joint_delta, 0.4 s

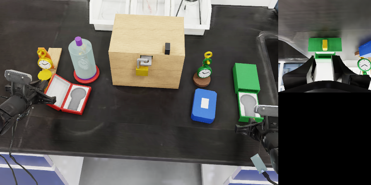R joints -9 108 -45 -19 -18 14, 447 -357 63, 79 -4 -61, 5 100 0, 25. L joints 13 122 -63 44 -35 -27, 537 344 78, 88 -20 -42, 22 97 1, 0. Camera 17 -17 816, 56 4 -82, 7 -100 0

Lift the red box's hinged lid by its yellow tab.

R500500500500500500499 L509446540518514475500
